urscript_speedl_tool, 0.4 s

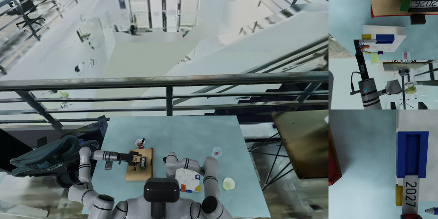R 6 1158 233, -3 96 -27, 99 0 -12, 20. L -188 971 372, 97 24 -2, 2 -1 100, 43. Camera 1233, -2 78 62, 100 3 0

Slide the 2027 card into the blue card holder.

speedl(in_tool([0.059, 0.000, -0.014, 0.00, 0.00, 0.00]), a=5) # right
rq_move(184) # right
speedl(in_tool([0.000, 0.000, 0.000, 0.00, 0.00, 0.00]), a=5) # left
rq_move(81) # left
